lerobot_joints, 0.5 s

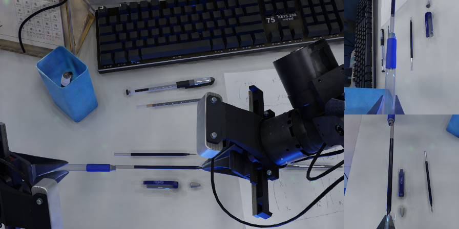R joints 28 98 59 -18 -39 -47, 290 -15 98, 2 76 -65, 100 -4 -1, 1. L joints -2 70 21 10 40 92, 288 189 98, 57 -68 -47, -63 1 -78, 9. Camera -5 0 715, 52 5 -85, 1 -100 -6
{"right_j1.pos": 27.9, "right_j2.pos": 98.0, "right_j3.pos": 59.4, "right_j4.pos": -18.4, "right_j5.pos": -39.5, "right_j6.pos": -47.3, "right_grip.pos": 1, "left_j1.pos": -2.0, "left_j2.pos": 69.6, "left_j3.pos": 20.8, "left_j4.pos": 9.6, "left_j5.pos": 40.5, "left_j6.pos": 92.2, "left_grip.pos": 10}

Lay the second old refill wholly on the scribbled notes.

{"right_j1.pos": 25.3, "right_j2.pos": 96.1, "right_j3.pos": 57.9, "right_j4.pos": -21.4, "right_j5.pos": -41.4, "right_j6.pos": -51.2, "right_grip.pos": 0, "left_j1.pos": -2.0, "left_j2.pos": 69.6, "left_j3.pos": 20.8, "left_j4.pos": 9.6, "left_j5.pos": 40.5, "left_j6.pos": 92.2, "left_grip.pos": 0}
